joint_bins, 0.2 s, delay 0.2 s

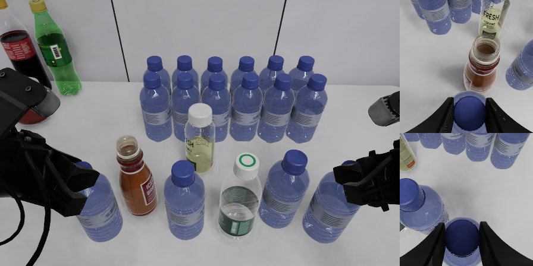R joints 20 62 -27 0 17 -3, 259 -217 157, 64 24 -73, 34 -94 0, 29. L joints -35 67 -33 1 19 0, 254 143 154, 54 -37 -76, -56 -83 0, 29. Camera 34 -16 440, 72 0 -70, 1 -100 1

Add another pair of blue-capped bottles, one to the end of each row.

125 128 103 130 154 127 26 138 131 116 126 136 131 27
